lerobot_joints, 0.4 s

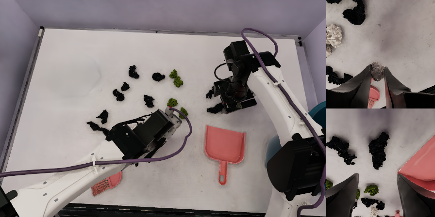R joints 13 129 112 -73 8 84, 424 -198 74, 4 -13 -99, -94 -33 0, 61. L joints -47 101 71 -41 -1 -5, 252 53 67, 24 -19 -95, -65 -76 0, 18. Camera 147 2 763, 34 1 -94, 4 -100 1
{"right_j1.pos": 13.5, "right_j2.pos": 128.6, "right_j3.pos": 112.2, "right_j4.pos": -73.2, "right_j5.pos": 7.9, "right_j6.pos": 83.5, "right_grip.pos": 73, "left_j1.pos": -46.7, "left_j2.pos": 101.3, "left_j3.pos": 70.9, "left_j4.pos": -41.4, "left_j5.pos": -1.4, "left_j6.pos": -4.9, "left_grip.pos": 22}

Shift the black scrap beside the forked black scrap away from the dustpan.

{"right_j1.pos": 12.7, "right_j2.pos": 130.0, "right_j3.pos": 105.3, "right_j4.pos": -65.2, "right_j5.pos": 8.2, "right_j6.pos": 82.5, "right_grip.pos": 73, "left_j1.pos": -37.4, "left_j2.pos": 100.3, "left_j3.pos": 69.1, "left_j4.pos": -38.1, "left_j5.pos": 0.9, "left_j6.pos": 2.4, "left_grip.pos": 16}
